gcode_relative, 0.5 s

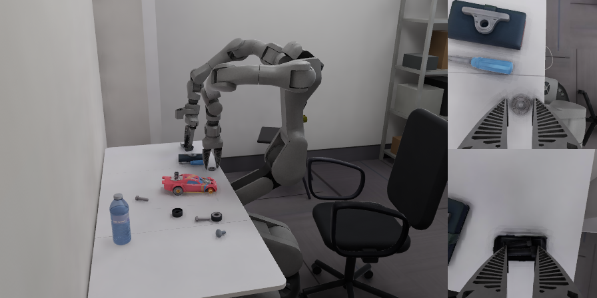R 462 -503 30, 14 5 -99, 31 -95 0, 55. L 349 -173 21, 3 -15 -99, -98 -18 0, 50. Camera 485 1786 829, -10 -93 -34, -99 10 0

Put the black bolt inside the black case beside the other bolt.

T1 G91 G1 X0.7 Y-0.4 Z-0.5 A0.0 B0.0 C0.0 S44.0
T2 G91 G1 X-0.4 Y-0.1 Z-0.2 A0.0 B0.0 C0.0 S50.5
